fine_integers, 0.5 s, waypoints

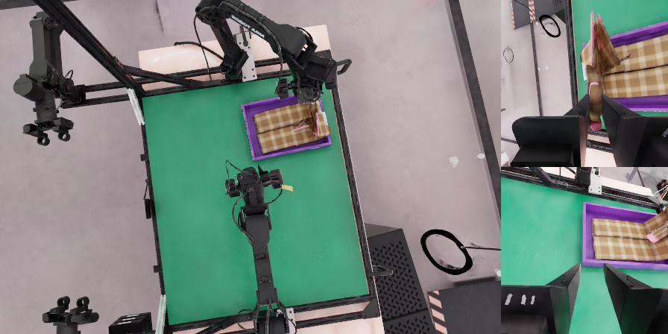R 21 64 146, 10 72 -69, 98 4 18, 28. L 233 261 217, 32 -29 -90, -93 6 -35, 12. Camera 5 -56 1214, 0 12 -99, 99 -15 -1
2085,6374,14645,-16876,-19026,-9056,2753,23347,26104,21698,-20066,22579,-6827,1213

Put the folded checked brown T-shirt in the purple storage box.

1493,4660,15843,-16939,-19042,-9032,2770,20517,26116,20817,-20054,22240,-6910,0
